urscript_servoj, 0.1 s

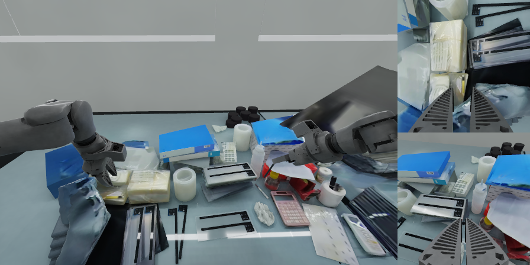R joints -70 -66 14 -122 94 -71 -19, 399 -292 266, 60 26 -76, 35 -94 -4, 7. L joints 27 84 48 -128 10 47 -76, 349 377 216, 26 8 -96, -96 -6 -27, 40. Base. Camera -115 26 699, 87 0 -50, 0 -100 0
servoj([-1.2165, -1.1601, 0.2368, -2.1226, 1.6407, -1.2456, -0.3349]) # right
rq_move(239) # right
servoj([0.4738, 1.4616, 0.8428, -2.2306, 0.1797, 0.8157, -1.3280]) # left
rq_move(170) # left
set_base([0.000, 0.000, 0.0000])

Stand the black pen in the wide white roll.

servoj([-1.1267, -1.2015, 0.0995, -2.1414, 1.6960, -1.1949, -0.3703]) # right
rq_move(255) # right
set_base([0.000, 0.000, 0.0005])
